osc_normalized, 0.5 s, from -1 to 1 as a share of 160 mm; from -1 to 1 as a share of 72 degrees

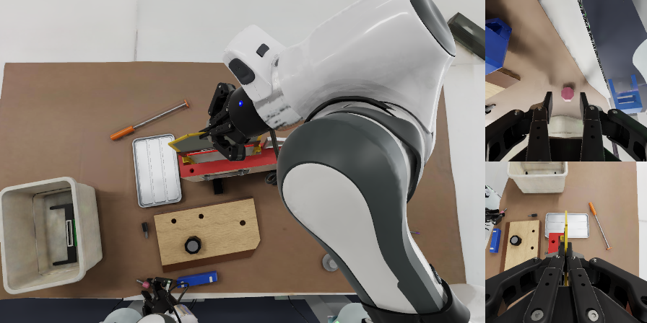R 562 69 435, -8 60 -79, 99 15 1, 4. L 167 295 24, 26 65 -71, -92 40 2, 37. Camera 451 16 885, 13 -3 -99, -1 -100 3

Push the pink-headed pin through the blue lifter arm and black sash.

[-0.003, 0.000, -0.065, 0.000, 0.000, 0.000, 1.00, 0.001, 0.004, -0.001, 0.001, 0.003, 0.001, 0.15]
